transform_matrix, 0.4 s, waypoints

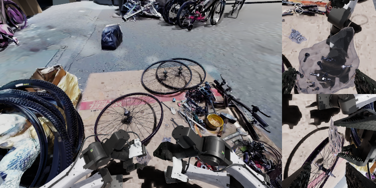R 46 -76 307, 14 69 -71, 4 71 70, 49. L 57 5 255, -4 -74 -67, -100 -1 7, 80. Camera -119 8 894, 69 -5 -72, -9 -100 -2
right matrix: -0.990 0.041 0.137 0.046 0.125 0.714 0.689 -0.076 -0.070 0.699 -0.712 0.307; gripper: 0.049
left matrix: 0.057 -0.998 -0.036 0.057 -0.668 -0.011 -0.744 0.005 0.742 0.066 -0.667 0.255; gripper: 0.080

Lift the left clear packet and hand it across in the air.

right matrix: -0.987 0.043 0.154 0.048 0.142 0.680 0.719 -0.035 -0.074 0.732 -0.677 0.281; gripper: 0.050
left matrix: 0.063 -0.997 -0.036 0.057 -0.673 -0.016 -0.740 0.006 0.737 0.070 -0.672 0.254; gripper: 0.073
